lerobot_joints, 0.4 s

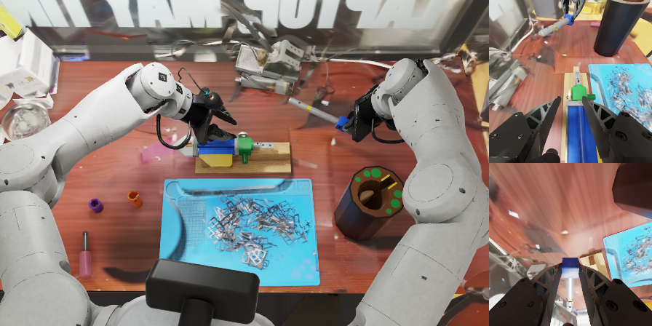R joints 12 -64 -56 -47 -107 -5 -56, 584 -213 150, 14 34 -93, -97 26 -5, 26. L joints 18 -52 -1 -66 -46 15 -50, 533 61 135, 14 -68 -72, -98 -19 -1, 43. Camera 0 -62 1121, 41 7 -91, 17 -98 0
{"right_j1.pos": 11.5, "right_j2.pos": -64.4, "right_j3.pos": -55.5, "right_j4.pos": -47.0, "right_j5.pos": -107.3, "right_j6.pos": -5.3, "right_j7.pos": -55.8, "right_grip.pos": 32, "left_j1.pos": 18.4, "left_j2.pos": -51.8, "left_j3.pos": -0.8, "left_j4.pos": -65.6, "left_j5.pos": -45.6, "left_j6.pos": 14.6, "left_j7.pos": -50.1, "left_grip.pos": 52}

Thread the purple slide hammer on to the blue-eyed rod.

{"right_j1.pos": 10.6, "right_j2.pos": -73.6, "right_j3.pos": -52.6, "right_j4.pos": -42.3, "right_j5.pos": -120.0, "right_j6.pos": 5.5, "right_j7.pos": -68.7, "right_grip.pos": 0, "left_j1.pos": 18.4, "left_j2.pos": -51.8, "left_j3.pos": -0.8, "left_j4.pos": -65.6, "left_j5.pos": -45.6, "left_j6.pos": 14.6, "left_j7.pos": -50.1, "left_grip.pos": 54}
